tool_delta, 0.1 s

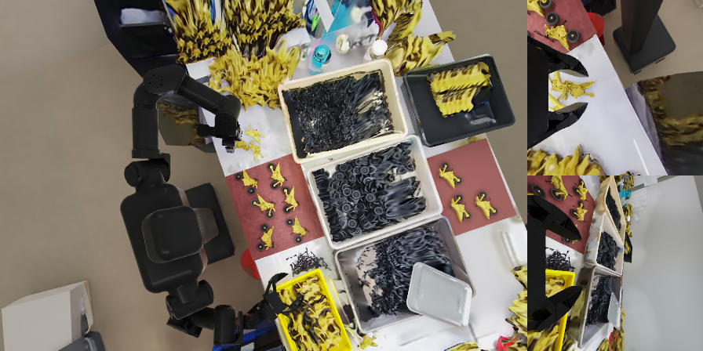R 134 1316 -294, 79 26 56, 58 0 -82, 94. L -135 1472 279, 1 100 0, 15 0 99, 58. Camera 1511, 0 100 9, 100 0 0

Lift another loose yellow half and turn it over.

L502498503500501498501
